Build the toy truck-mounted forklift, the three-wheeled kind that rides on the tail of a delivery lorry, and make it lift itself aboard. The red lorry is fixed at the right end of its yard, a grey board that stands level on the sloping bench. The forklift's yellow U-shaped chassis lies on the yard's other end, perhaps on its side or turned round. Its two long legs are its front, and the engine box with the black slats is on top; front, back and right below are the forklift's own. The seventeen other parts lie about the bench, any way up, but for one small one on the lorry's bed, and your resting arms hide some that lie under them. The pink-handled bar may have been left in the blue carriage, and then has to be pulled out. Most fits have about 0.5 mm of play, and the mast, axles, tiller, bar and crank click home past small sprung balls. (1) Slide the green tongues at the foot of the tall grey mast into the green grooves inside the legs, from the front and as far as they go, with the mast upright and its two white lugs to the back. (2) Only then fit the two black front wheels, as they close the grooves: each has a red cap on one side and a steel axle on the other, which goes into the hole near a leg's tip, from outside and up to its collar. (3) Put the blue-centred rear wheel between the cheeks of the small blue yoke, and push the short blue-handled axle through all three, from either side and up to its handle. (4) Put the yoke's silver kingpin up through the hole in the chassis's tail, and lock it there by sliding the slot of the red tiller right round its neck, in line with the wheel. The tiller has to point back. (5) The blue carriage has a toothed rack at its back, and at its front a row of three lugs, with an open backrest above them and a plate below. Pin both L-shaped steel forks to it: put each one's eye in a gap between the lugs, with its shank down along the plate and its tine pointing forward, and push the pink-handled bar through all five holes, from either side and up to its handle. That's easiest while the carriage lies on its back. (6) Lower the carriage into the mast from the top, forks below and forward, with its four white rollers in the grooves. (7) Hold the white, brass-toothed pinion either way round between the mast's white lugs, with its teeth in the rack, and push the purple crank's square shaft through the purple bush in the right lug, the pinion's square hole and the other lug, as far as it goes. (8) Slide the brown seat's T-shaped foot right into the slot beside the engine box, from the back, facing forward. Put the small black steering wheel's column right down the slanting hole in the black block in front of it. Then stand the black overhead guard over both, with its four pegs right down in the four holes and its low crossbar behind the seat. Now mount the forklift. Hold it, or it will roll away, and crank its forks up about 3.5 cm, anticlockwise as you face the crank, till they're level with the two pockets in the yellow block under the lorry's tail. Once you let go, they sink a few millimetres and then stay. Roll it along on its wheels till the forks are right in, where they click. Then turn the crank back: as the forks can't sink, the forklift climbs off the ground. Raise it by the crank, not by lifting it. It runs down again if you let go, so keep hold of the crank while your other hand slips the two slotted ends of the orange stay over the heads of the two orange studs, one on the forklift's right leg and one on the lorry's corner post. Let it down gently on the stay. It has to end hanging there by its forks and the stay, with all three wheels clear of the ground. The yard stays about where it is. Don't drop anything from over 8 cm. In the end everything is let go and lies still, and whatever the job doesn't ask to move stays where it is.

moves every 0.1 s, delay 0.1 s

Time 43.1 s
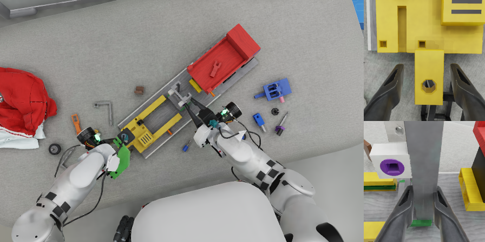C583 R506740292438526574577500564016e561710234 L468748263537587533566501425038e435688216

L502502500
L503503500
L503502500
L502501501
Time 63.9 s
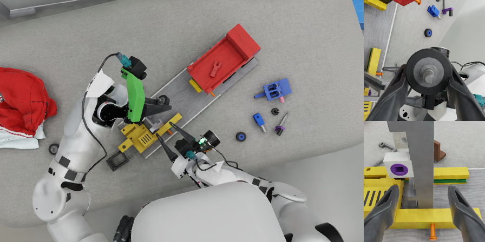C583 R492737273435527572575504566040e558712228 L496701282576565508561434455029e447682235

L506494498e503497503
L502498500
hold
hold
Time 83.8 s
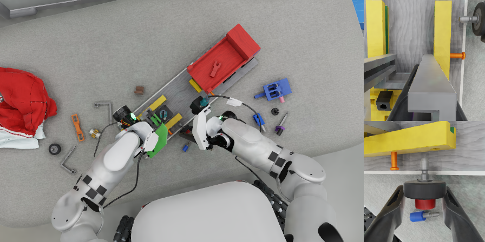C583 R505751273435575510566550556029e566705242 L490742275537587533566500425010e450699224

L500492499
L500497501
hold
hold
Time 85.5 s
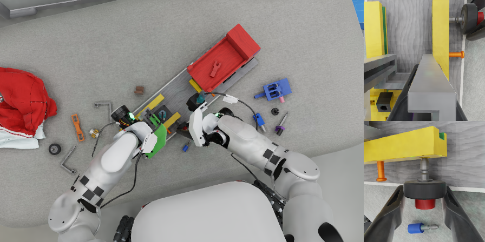C583 R503752275435575511567549556029e562704244 L489740275536587534566502425010e449698224

R498498504 L503500498
R498498505 L504500498
R497498505 L504500497
R497498505 L504500497
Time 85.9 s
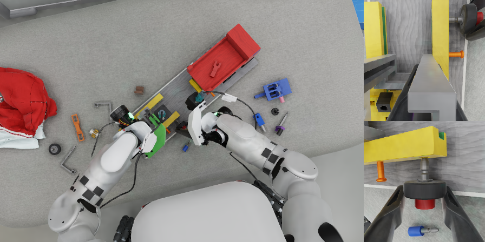C583 R502752275435575511567549556029e562704244 L488740275536587534566502425010e449698224

R497497505 L505500497
R498497505 L506500496
R498497505 L506500496
R498497505 L506500496
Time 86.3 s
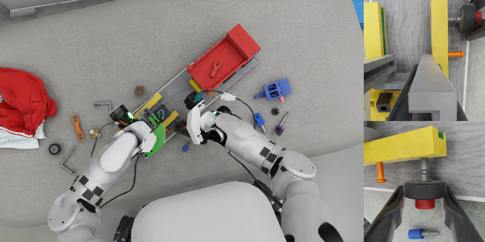C583 R502752276435576511567549556029e561704244 L488740275536587535566503425011e449698224

R498497504 L506500496499502499491
R499497503 L506500496499502499491
R500497502 L506501496499503498491
R501497502 L506501496499503498491
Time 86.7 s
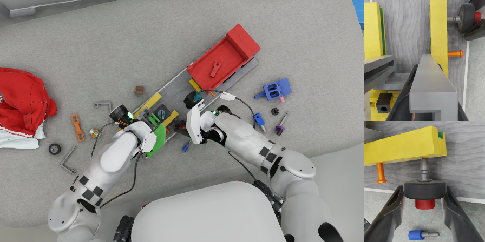C583 R502752276435576511567549556029e561704244 L488740275535587535566503425011e449698224

R500498502 L506501496
R499498503 L505501497
R499498503 L505501497
R499498503 L505501497
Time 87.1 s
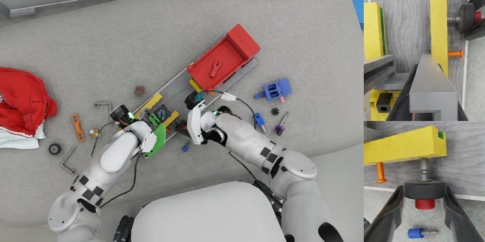C583 R502752276435576511567549556029e561704244 L488740275536587534566503425011e449698224

R499497503 L505500496
R499497503 L505500496
R499497503 L505501497
R499498503 L505501497
R500498502 L505501497
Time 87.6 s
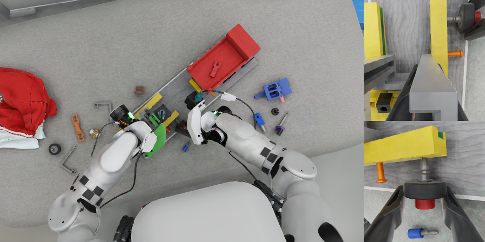C583 R502752276435576511567549556029e561704244 L488740275536587534566503425011e449698224

R501498501502500501490 L505500496
R502498500502499502490 L505500496
R502498500 L504501497
R502498499501499501490 L503501497
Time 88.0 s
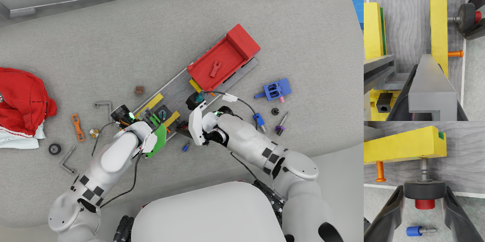C583 R503752275435575511566549558029e562704244 L489740275536587534565502424011e449698224

R502498499502499502490 L503501497
R502499499 L503501498
R502500499501499501490 L502501498
R502499499501498501490 L501501498
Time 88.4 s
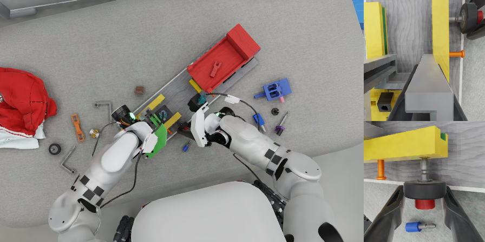C583 R504752275433574511564549559029e564704243 L489740275537587533565502424010e449698224

R502499499
R502499499501499501490
R502499499501498501490
hold
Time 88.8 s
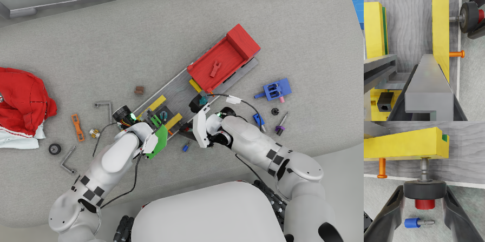C583 R504752274432573510562549561029e564704243 L490740274538587533564501423010e449698224

hold
hold
hold
R500500500498502497490
R500499501496504494490
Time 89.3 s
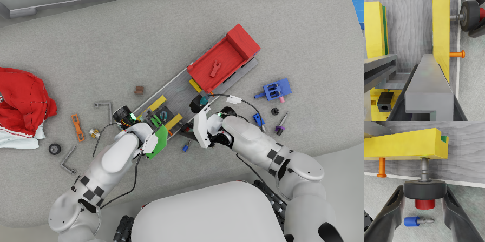C583 R505752274434574510563549560029e565704243 L490740274538587533564501423010e449698223

R497497502497503497490
R496498503
R497500503
R497500503
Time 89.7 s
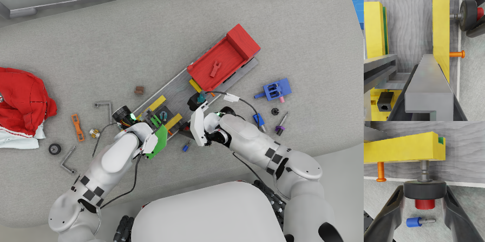C583 R504751275436576509566548557029e564704244 L490740274538587533564501424010e449698223

R497499503
R498499502
R498500502
R498500502
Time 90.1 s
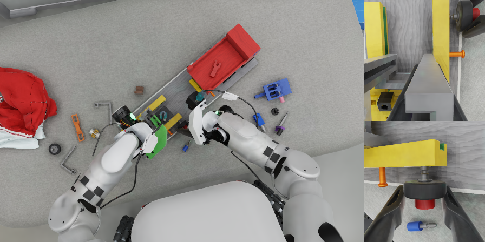C583 R503751275436576509566548558029e562704245 L489740274538587533565501424010e449698223

R498500502
R498500503
R498500503
R498500502
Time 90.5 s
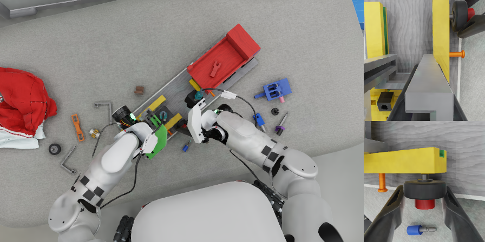C583 R502751276436576509566549558029e561704245 L489740274538587533565501424010e449698223

R498500502
R498500502
R498500502
R499500502
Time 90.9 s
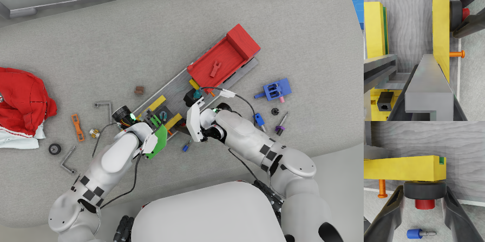C583 R502751277436576509566548557029e560703245 L489740274538587533564501424010e449698223

R499499501
hold
R500499500
R501499499
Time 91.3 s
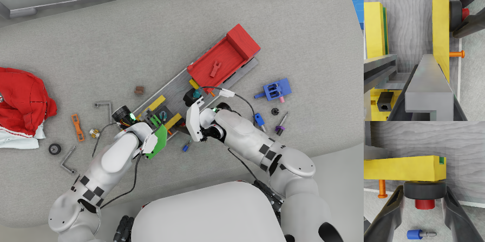C583 R502751277436576509566549557029e560703245 L489740274538587533565501424010e449698223

R502500499
R501500499
hold
hold
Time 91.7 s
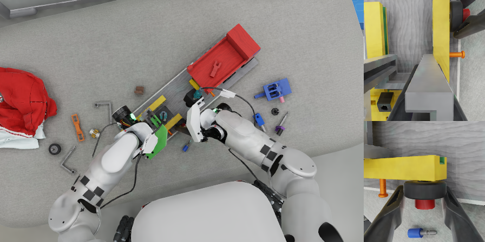C583 R502751277436576509566549558029e561704245 L490740274538587533564501423010e449698223

hold
R501501500500500500514
R501501500500500500506
hold
hold
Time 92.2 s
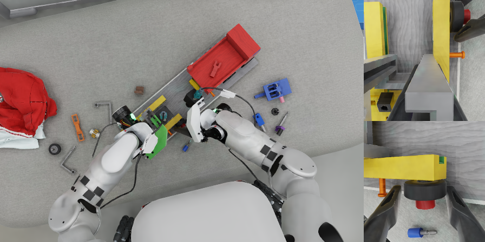C583 R502751277436576509566549558036e561704245 L490740274538587533564501423010e449698223

hold
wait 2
R502497500
R505494499
R509489498
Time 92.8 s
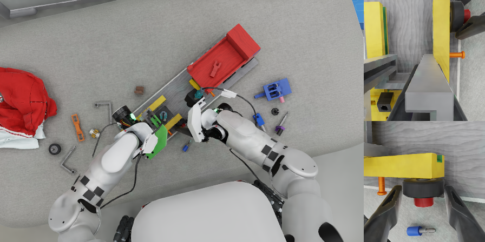C583 R503750277436576509566548558035e563703245 L490740274538587533564501423010e449698223

R512486498
R507491499
R502498500
hold
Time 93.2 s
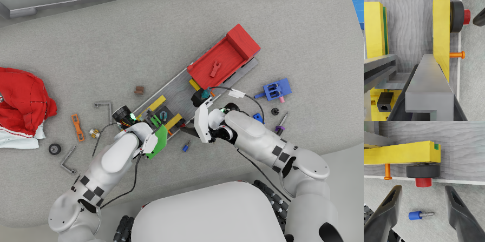C583 R506747276436576510566548558035e567702245 L490740274538587533564501423010e449698223

hold
R508496502e507498500
R526487507e521493499
R539480510e531488498
R532483508e526488498
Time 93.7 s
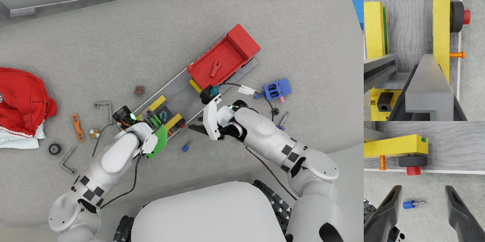C583 R516742279436576509566549557035e572700245 L490740274538587533564501424010e449698223

R514492503e511494499
R502498500
hold
hold
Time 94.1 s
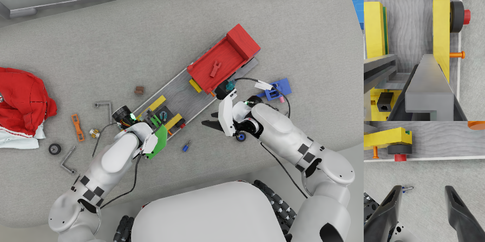C583 R519740280436576509566548557035e577698244 L490740274538587533564501424010e450699224

hold
L505499505501500500491e506503501
L515497513504501500491e520510503
L522498515505502499491e529514503
L518500510e525511501
L508501503e512505500
